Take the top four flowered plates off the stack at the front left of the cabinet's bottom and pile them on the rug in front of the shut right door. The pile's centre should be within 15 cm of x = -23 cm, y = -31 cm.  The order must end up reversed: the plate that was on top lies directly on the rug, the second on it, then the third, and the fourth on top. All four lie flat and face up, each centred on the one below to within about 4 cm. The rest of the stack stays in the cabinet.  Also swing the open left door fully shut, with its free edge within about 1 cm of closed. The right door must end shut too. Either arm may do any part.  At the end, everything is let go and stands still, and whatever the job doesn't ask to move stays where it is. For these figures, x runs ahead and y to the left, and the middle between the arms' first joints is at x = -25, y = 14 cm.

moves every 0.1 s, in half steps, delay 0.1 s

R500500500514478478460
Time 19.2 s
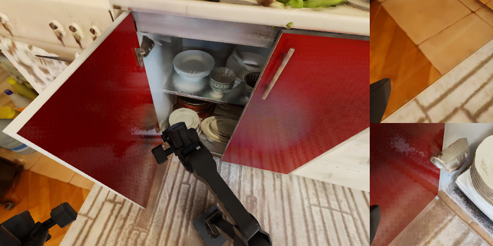C554 R483644330458568560582499557086 L382647264455563563579497561086

R500500500529458457460
R498500499542438436460
R500500500547432428480
R500498500545434431500
R500498500541440438500
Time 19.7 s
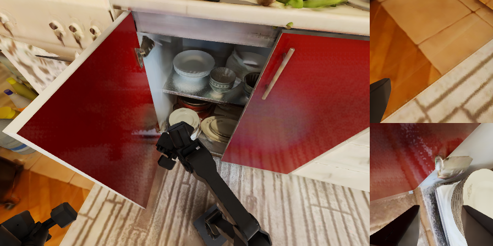C554 R482644330461569562539452578030 L382647264455563563579497561086

R500498500522466466500
R502500501508488489500
hold
hold
R499502502
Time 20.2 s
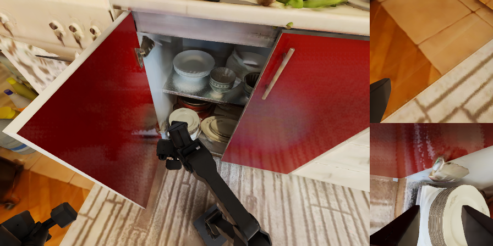C554 R482644330462568563511436576030 L382647264455563563579497561086

R498508512503500499500
R499516527508502497500
R501526541512502495500
R504534552517502493500
R506540557518502491500
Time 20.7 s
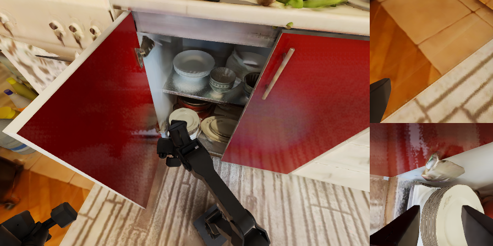C554 R482648335464565567510432572030 L382647264455563563579497561086

R512546558519504490500
R519550559522504489500
R522552557524504488500
R529554552524504485500
R535552545522506484500
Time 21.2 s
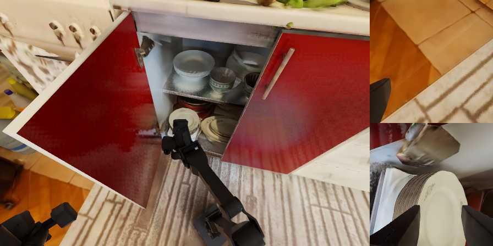C554 R486661349472555579505419558030 L382647264455563563579497561086

R539550538522506484500
R541548530521506486500
R541544521519506485500
R540538514516508486500
R537532508515508488500
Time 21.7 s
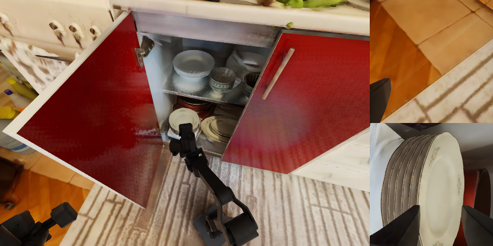C554 R496673357482543588496410543030 L382647264455563563579497561086

R529526504512504490500
R523516503508504493500
R515508501505502496500
R503504499
hold
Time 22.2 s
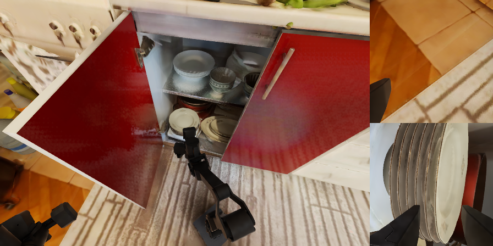C554 R501678358488537592491407537030 L382647264455563563579497561086

hold
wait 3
R499498506
R501496516503502499500
R497498519
R495498518
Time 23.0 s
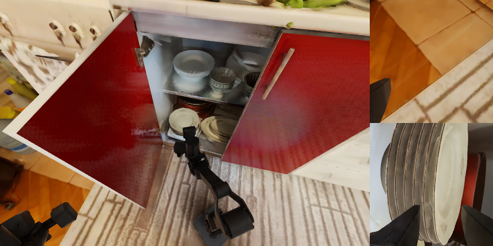C554 R501678360488537592491407536030 L382647264455563563579497561086

R497496519
R495496518
R497498519
R497496519
R496496516
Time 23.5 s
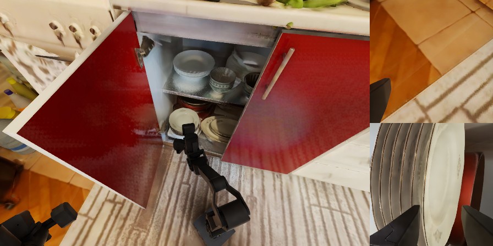C554 R501678364489536592491407536030 L382647264455563563579497561086

R497498514
R496494516
R496494516
R496494516
R496496516
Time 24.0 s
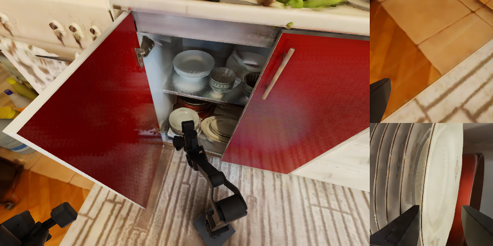C554 R500677368489537592491407536030 L382647264455563563579497561086

R499496511500498500470
R500496504500498500470
R500498500502500501485
hold
hold
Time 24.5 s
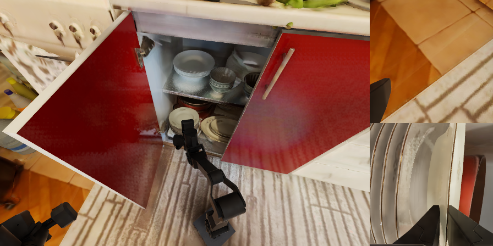C554 R500678369488537592491407536003 L382647264455563563579497561086

R499494502
R500480500
R499466497
R500448496
R501444494
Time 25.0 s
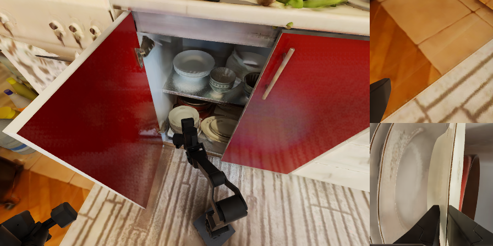C554 R499673369488537592491407536003 L382647264455563563579497561086

R502454496
R502466496
R501482498
R500494500
hold
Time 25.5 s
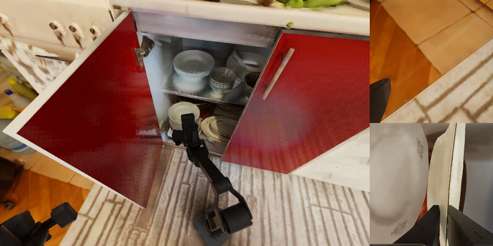C554 R500665368488537592491407536003 L382647264455563563579497561086

hold
hold
R502496501
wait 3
R501500498
R505498496496500498497
R511496492493500496497
R517494489491500495497
R520490483491500495498
R523488478489500494497
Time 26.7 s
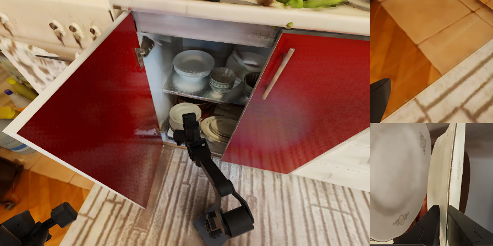C554 R502664367489541591489409540003 L382647264455563563579497561086

R528486472486498493497
R533484468484498492498
R533484459483500493497
R535484451481500492497
R537482443481498492498
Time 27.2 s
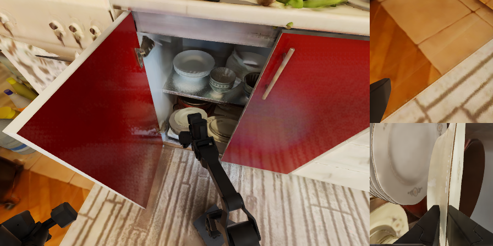C554 R510660358491553584484416551003 L382647264455563563579497561086

R539484435480498494497
R537484429480498494497
R535484421478498495497
R533484416478498495497
R529486411480498496497
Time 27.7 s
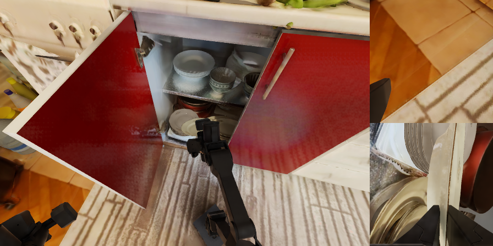C554 R519655341493568573480427565003 L382647264455563563579497561086

R526490407480498496497
R522492406480498499497
R519492408482498500497
R514492408482498500498
R512496413482500500498
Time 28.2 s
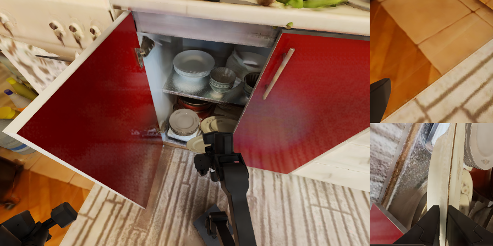C554 R525652318494579561478439576003 L382647264455563563579497561086

R509498419484500501497
R505500426486500502497
R501500437488498501497
R502500449490498502497
R502500462495500502497
